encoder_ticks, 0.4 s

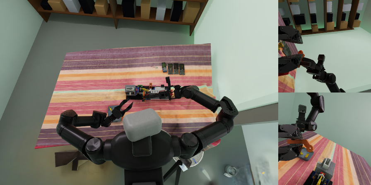R joints 112 -112 -91 -110 -114 33 28, 347 -45 263, 1 96 -29, 42 -27 -87, 12. L joints 115 121 48 -105 9 -58 52, 311 68 281, 58 -77 25, -76 -63 -16, 27. Camera 66 0 1286, 30 0 -96, -5 -100 -2
3326,770,1013,794,748,2419,2369,12,3358,3425,2593,850,2150,1392,2645,27

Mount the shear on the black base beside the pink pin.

3346,756,1012,800,708,2381,2371,0,3353,3430,2596,849,2147,1392,2643,27
